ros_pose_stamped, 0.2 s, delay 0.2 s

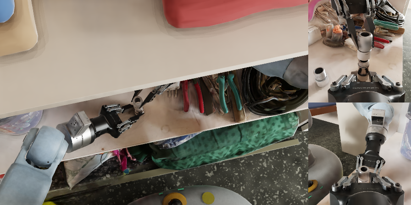R 405 40 100, -50 70 -50, 81 58 1, 26. L 405 40 17, 28 -79 -55, -94 -33 1, 27. Camera 136 55 1003, 28 -6 -96, -22 -98 0
right_pose: {position: {x: 0.4050, y: 0.0396, z: 0.1000}, orientation: {x: -0.393, y: -0.772, z: -0.230, w: 0.444}}
right_gripper: {position: 0.0263}
left_pose: {position: {x: 0.4049, y: 0.0400, z: 0.0172}, orientation: {x: 0.719, y: -0.507, z: 0.387, w: 0.276}}
left_gripper: {position: 0.0267}

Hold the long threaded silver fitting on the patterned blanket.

right_pose: {position: {x: 0.4048, y: 0.0382, z: 0.0905}, orientation: {x: -0.394, y: -0.772, z: -0.229, w: 0.444}}
right_gripper: {position: 0.0000}
left_pose: {position: {x: 0.4049, y: 0.0403, z: 0.0171}, orientation: {x: 0.719, y: -0.507, z: 0.387, w: 0.276}}
left_gripper: {position: 0.0000}
